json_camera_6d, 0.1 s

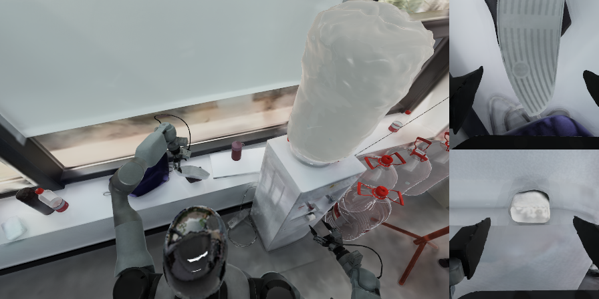R 480 388 1076, -33 -53 78, 94 -26 22, 76. L -253 105 1272, 14 65 74, -17 76 -63, 92. Camera 1529, 0 -64 -77
{"right": {"position": [0.480, 0.388, 1.076], "rotation": [-0.090, -0.804, -0.587, 0.940, -0.264, 0.217], "gripper": 0.076}, "left": {"position": [-0.253, 0.105, 1.272], "rotation": [0.975, 0.042, -0.220, -0.175, 0.756, -0.631], "gripper": 0.092}}

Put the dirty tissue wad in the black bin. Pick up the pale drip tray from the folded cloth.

{"right": {"position": [0.474, 0.381, 1.084], "rotation": [-0.091, -0.804, -0.588, 0.939, -0.266, 0.218], "gripper": 0.075}, "left": {"position": [-0.256, 0.117, 1.285], "rotation": [0.974, 0.040, -0.222, -0.175, 0.754, -0.633], "gripper": 0.092}}
